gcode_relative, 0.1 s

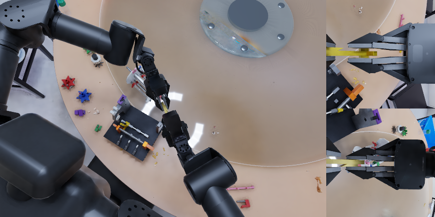R 341 -137 280, 51 60 -62, 80 -60 9, 17. L 375 -95 272, -31 -52 -79, -80 60 -9, 13. Camera 162 -221 1010, 26 16 -95, 52 -85 0

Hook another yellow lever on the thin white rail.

T1 G91 G1 X-3.5 Y-4.6 Z4.3 A0.2 B0.0 C0.0 S23.1
T2 G91 G1 X0.0 Y0.0 Z0.0 A0.0 B0.0 C0.0 S0.0
